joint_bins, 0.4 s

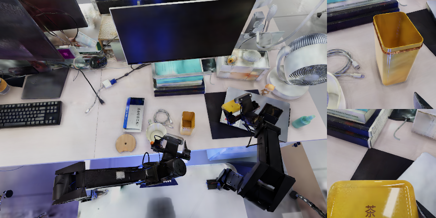R joints -34 76 43 -17 -45 -39, 328 -381 120, 75 33 -58, 39 -92 -3, 83. L joints -82 102 57 3 -53 -34, 191 -92 119, 83 -33 -45, -37 -93 0, 87. Camera 3 -45 890, 40 -1 -91, -6 -100 -2

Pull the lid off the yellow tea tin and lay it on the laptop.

123 143 116 182 167 174 199 143 67 86 117 163 152 255
